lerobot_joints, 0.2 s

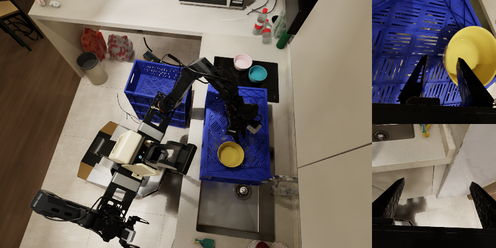R joints 1 0 1 1 1 -1, 136 -324 136, 84 4 -54, 5 -100 1, 95. L joints -24 77 -93 41 -2 -1, 393 211 272, 50 -39 -77, -34 -91 24, 38. Camera 272 -140 1181, -14 33 -93, 93 38 0
{"right_j1.pos": 0.6, "right_j2.pos": 0.1, "right_j3.pos": 1.5, "right_j4.pos": 1.1, "right_j5.pos": 1.4, "right_j6.pos": -0.5, "right_grip.pos": 100, "left_j1.pos": -23.7, "left_j2.pos": 76.8, "left_j3.pos": -93.0, "left_j4.pos": 41.0, "left_j5.pos": -1.7, "left_j6.pos": -1.1, "left_grip.pos": 40}

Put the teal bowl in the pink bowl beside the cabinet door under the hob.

{"right_j1.pos": 0.6, "right_j2.pos": 0.1, "right_j3.pos": 1.5, "right_j4.pos": 1.1, "right_j5.pos": 1.4, "right_j6.pos": -0.5, "right_grip.pos": 100, "left_j1.pos": -25.7, "left_j2.pos": 77.6, "left_j3.pos": -93.9, "left_j4.pos": 41.2, "left_j5.pos": -1.3, "left_j6.pos": -0.9, "left_grip.pos": 41}
